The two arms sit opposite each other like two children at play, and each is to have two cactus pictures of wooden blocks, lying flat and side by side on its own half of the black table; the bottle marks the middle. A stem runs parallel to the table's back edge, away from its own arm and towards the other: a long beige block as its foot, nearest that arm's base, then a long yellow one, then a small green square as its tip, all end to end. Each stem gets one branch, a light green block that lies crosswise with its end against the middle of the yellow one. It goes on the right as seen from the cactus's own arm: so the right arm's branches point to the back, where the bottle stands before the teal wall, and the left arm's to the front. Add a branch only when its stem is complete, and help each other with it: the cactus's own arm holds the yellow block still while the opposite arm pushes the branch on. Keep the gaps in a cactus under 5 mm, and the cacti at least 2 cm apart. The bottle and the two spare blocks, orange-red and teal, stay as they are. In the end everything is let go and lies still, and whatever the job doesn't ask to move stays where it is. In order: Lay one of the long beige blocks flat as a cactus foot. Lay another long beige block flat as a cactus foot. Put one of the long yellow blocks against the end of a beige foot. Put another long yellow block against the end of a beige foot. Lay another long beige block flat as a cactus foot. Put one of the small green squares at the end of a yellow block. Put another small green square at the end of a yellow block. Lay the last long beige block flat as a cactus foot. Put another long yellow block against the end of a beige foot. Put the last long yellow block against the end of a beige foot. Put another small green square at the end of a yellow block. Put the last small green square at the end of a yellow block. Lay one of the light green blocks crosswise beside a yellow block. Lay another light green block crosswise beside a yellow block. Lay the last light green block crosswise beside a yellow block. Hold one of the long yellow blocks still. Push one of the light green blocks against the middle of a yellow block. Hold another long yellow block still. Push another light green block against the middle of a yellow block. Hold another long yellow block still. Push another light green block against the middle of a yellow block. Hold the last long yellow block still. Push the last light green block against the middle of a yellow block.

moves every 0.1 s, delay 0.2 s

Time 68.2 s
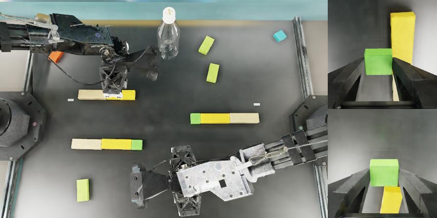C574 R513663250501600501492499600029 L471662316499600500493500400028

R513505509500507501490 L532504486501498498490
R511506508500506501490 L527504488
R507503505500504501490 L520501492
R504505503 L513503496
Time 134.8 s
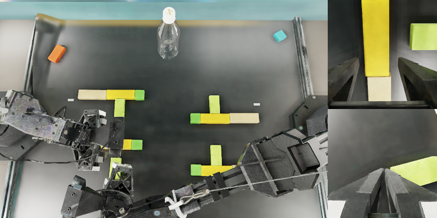C574 R461670246461587531527479594000 L460669272529596499496500400043

L496505501
L497502501
L498501500
hold
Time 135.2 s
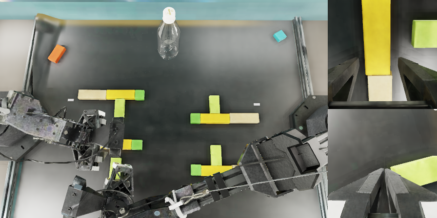C574 R461670246461587531527479594000 L458670272527596499496500400043

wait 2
R500500501 L500500501500500500492
R500500502 L500500501500500500492
R500500505 L500500500500500500484
R500499507 L500500500500500500484
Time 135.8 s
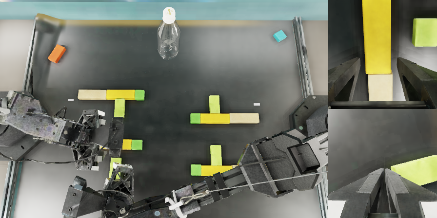C574 R461671246461587531527479594000 L458670273527596499496500400034

R499496512 L500501500500500500484
R499495517 L498502500500500500484
R499495522 L499502500500500500492
R499495526 L498502500500500500492
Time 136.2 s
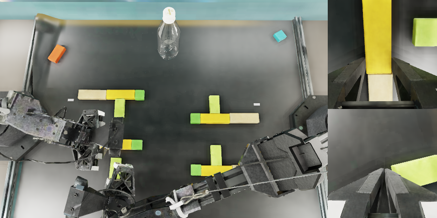C574 R462672247460587530525478594000 L458670272527596499496500400027

R498495529 L499501500500500500492
R498495529
R499495523
R499495516
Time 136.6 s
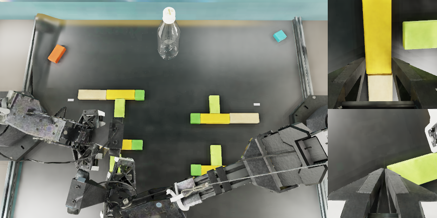C574 R462672252460587530525479594000 L458670272528596499496500400027

R499495512
R499495510
R498493502
R498492495
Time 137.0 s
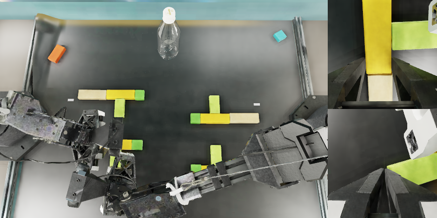C574 R462672253460587530525479594000 L458670272528596499496500400027

R497492490
R497492487
R498492486
R499492486 L498501501
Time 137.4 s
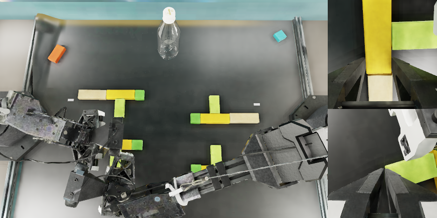C574 R461669253462587531528478594000 L458670272528596499496500400027

R499492487
R499493489
R498492489 L498501500
R498493489 L498501500
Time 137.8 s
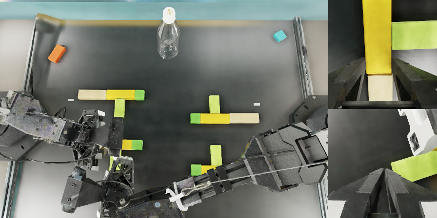C574 R461666250462587531528479594000 L458670272528596499496500400027

R499495490 L498501501
R499498492 L499501500
R499499493
R498498494
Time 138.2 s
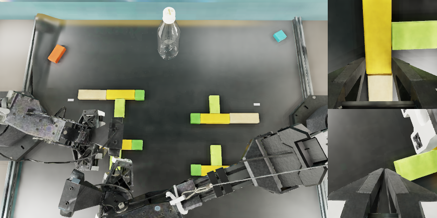C574 R461665249462587531528478594000 L458670272528596499496500400027

R498498494
R499499494
R499499494
R500500496
hold
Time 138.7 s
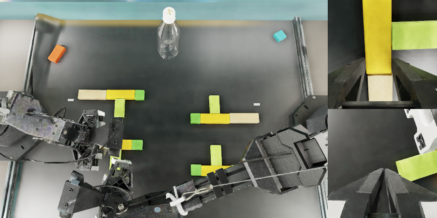C574 R461665248461587531527479594000 L458670272528596499496500400027

hold
hold
hold
R499500501499500500540 L499501500500500501517
R499499501499500500540 L499500500500500501517
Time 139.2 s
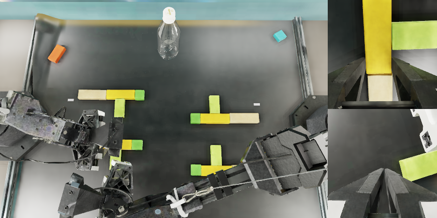C574 R461665247461587531527479594005 L458670273528596499496500400029

R499494501500501500533 L500492500500500501512
R499492502500501500513 L503483500
R509490506499499501500 L504475500500500496500
R518488509499498502500 L508470501499500493500
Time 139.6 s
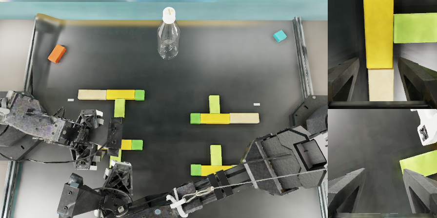C574 R462664247461587530526479594042 L455669273524597500496501400043

R528480513498498505500 L506475502499500492500
R533475516497498506500 L504483504499500492500
R537478518497498505500 L502488505500500492500
R525484513498499504500 L504491504500500494500
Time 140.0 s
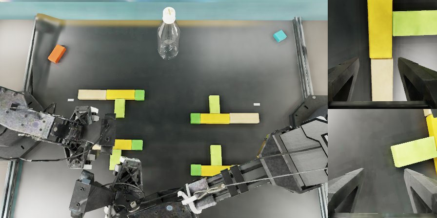C574 R471661250458586527523482595042 L455663274530595499496500400043

R525487514499499503500 L503488504500500494500
R531486517499499503500 L502485506500499494500
R537483519498498504500 L502482506500499492500
R525485515498499503500 L503486505499499494500
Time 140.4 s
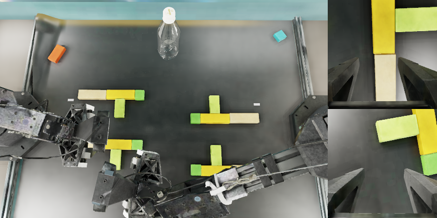C574 R479658253454585525521483596042 L454661275535594499495501400043

R526487516498499503500 L503486505499499494500
R532489518498499503500 L502484506500499494500
R537485520498499504500 L502482506500500493500
R527491516 L503486504500500495500
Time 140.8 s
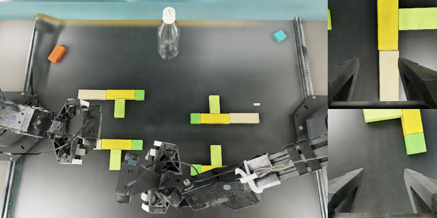C574 R489654257450584521519487597042 L453657276540592499497501400043

R528492516499499502500 L502486505500499495500
R534493517499499502500 L501484505500500494500
R539490520498499502500 L501482506500500493500
R528494515 L502487505500499495500
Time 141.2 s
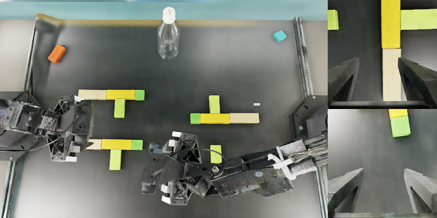C574 R501649261446582518516489598042 L452652278545589499496501400043

R528495515499499501500 L502487505500499495500
R534495517499498502500 L501485505500499494500
R539493519498498502500 L501482507500500493500
R528496515 L502486505500500495500
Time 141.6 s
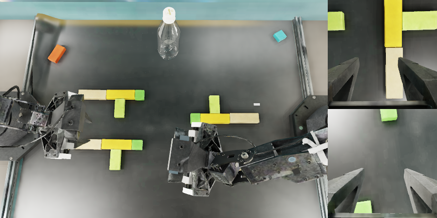C574 R509645265443581515515492599042 L451649279549587499497501400043

R529498514499499500500 L502486506500499495500
R534498516499498501500 L501485505500499495500
R540496518499498501500 L500483506500500494500
R529500514 L502487505500500495500
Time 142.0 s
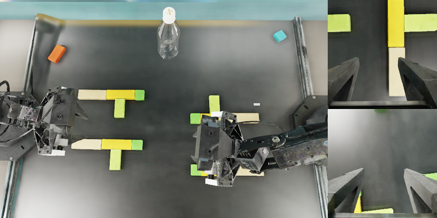C574 R521640269439578511511494599042 L450645280554584499497501400043

R529501514498500500500 L502486505500499495500
R534501515498499500500 L501484505500499494500
R540498518498498500500 L500482506500500494500
R529502513 L501487505500500495500
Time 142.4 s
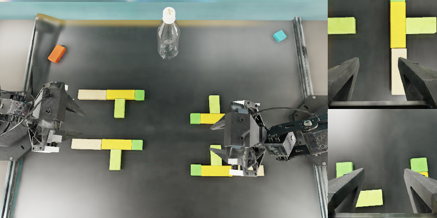C574 R531636274436576508508496600042 L449641282559581499497501400043

R529503512498500499500 L501487505500499496500
R532504513498499499500 L501486505500499495500
R533503514 L501485505500499495500
R528505512498501498500 L502487505500500495500
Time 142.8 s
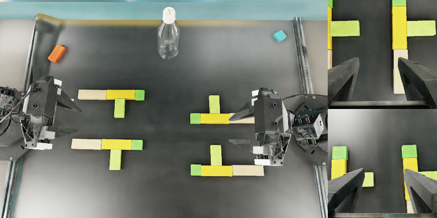C574 R540633277433574505504497600042 L448637283562578499497501400043

R519508508498501497500 L503490504500500497500
R516509506498500497500 L502491504500499497500
R515510507499500497500 L502492503
R514509507 L503491503500500497500
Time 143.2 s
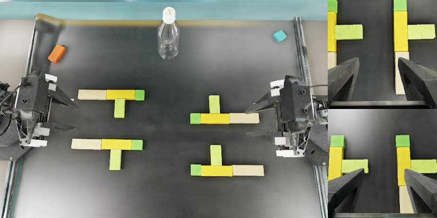C574 R547630280432573503503499600042 L447635284565576499498501400043

R513510505499501497500 L503492503
R511510504498501497500 L503492503500499497500
R511511504499500496500 L503493503500499497500
R510511505499501496500 L503493503
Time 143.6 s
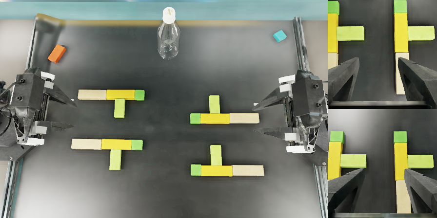C574 R550629281430571502502499600042 L447633284566575499497501400043

R510511505498501496500 L504492503
R508512503498500496500 L504493502
R505513503499501495500 L504494502
R503513501499501495500 L504494502
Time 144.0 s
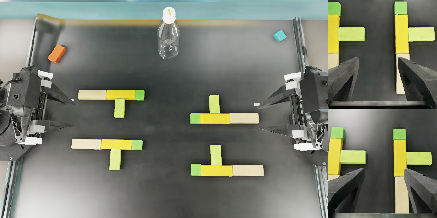C574 R553628282429571501501500600042 L447633285567574499498500400043

R502513500499501495500 L505493502
R502513500499501496500 L505494501
R502512500499501496500 L504495501
R501510500499501496500 L504495501
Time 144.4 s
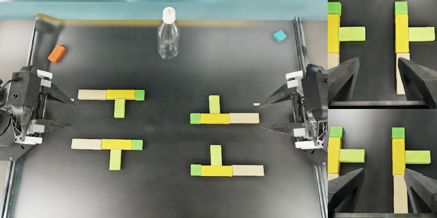C574 R553629283430572501501500600042 L447633285567574499498500400043

R500506500 L503496501
R501504500 L502497500
hold
hold
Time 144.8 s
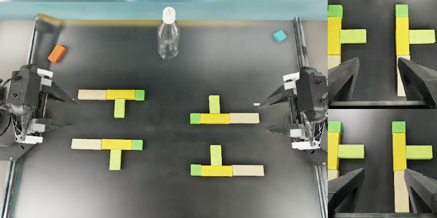C574 R554631283432574501502500600042 L448632285568574499498501400043

hold
hold
hold
hold
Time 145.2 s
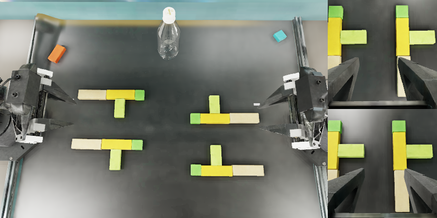C574 R554631283433574501502501600042 L448631285568573499498501400043

hold
hold
hold
hold
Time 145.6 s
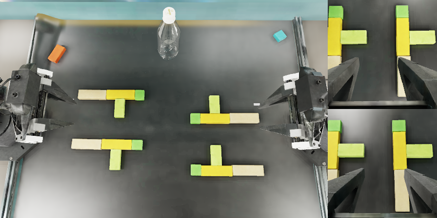C574 R554632283433574501502501600042 L448631285568573499498501400043

hold
hold
hold
hold
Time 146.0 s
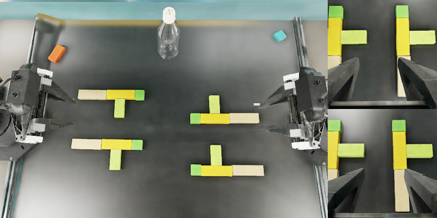C574 R554632283433574501502501600042 L448631285568573499498501400043

done
